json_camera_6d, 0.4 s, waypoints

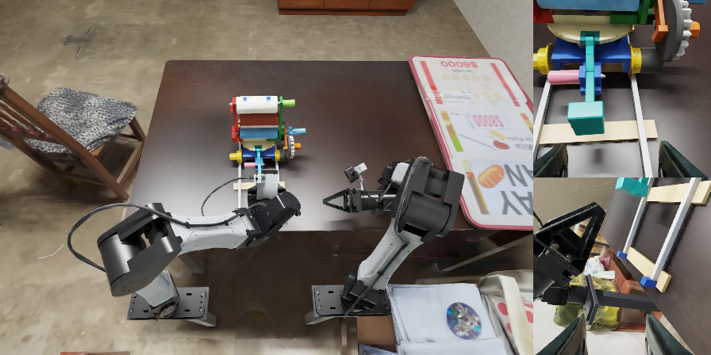R 178 69 807, -97 4 25, 26 13 96, 37. L 3 29 826, 3 -53 85, 100 -2 -4, 56. Camera 843, 2 -51 -86
{"right": {"position": [0.178, 0.069, 0.807], "rotation": [-0.008, -0.990, 0.139, 0.258, 0.132, 0.957], "gripper": 0.037}, "left": {"position": [0.003, 0.029, 0.826], "rotation": [-0.035, -0.848, -0.528, 0.999, -0.015, -0.042], "gripper": 0.056}}

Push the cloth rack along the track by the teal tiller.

{"right": {"position": [0.178, 0.069, 0.806], "rotation": [-0.007, -0.990, 0.140, 0.257, 0.134, 0.957], "gripper": 0.038}, "left": {"position": [-0.018, 0.041, 0.809], "rotation": [-0.001, -0.847, -0.532, 0.999, -0.028, 0.043], "gripper": 0.056}}
